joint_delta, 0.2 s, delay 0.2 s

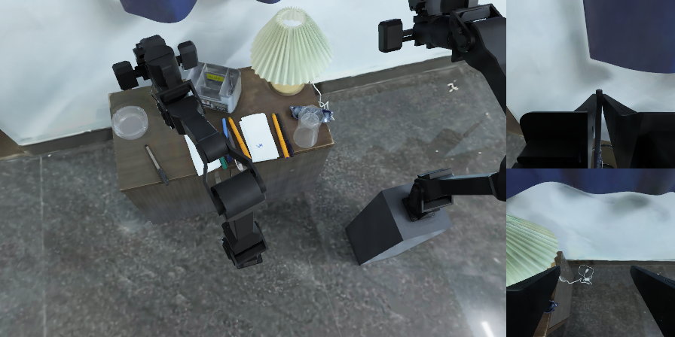R joints 0 70 75 -44 1 -1, 353 -232 284, 77 -2 -64, 0 -100 2, 86. L joints 14 91 56 25 1 4, 481 346 235, 96 22 -18, 21 -97 -7, 6. Camera -165 266 900, 39 -11 -91, -26 -97 1

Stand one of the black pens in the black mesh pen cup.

L489558450688495459497
